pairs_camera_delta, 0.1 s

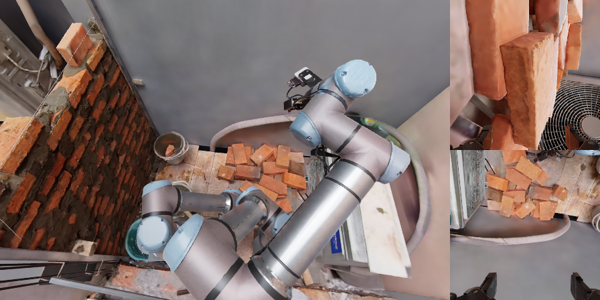R 269 -147 733, 1 -1 100, -100 4 1, 88. L 242 391 1512, 82 -19 54, 24 -74 -62, 87. Camera 1615, -1 -49 -87

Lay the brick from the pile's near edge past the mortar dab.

R: grip=+1 | L: position x=-4 y=+0 z=+14 rotation rx=+7.4 ry=-7.5 rz=-5.1 grip=-1
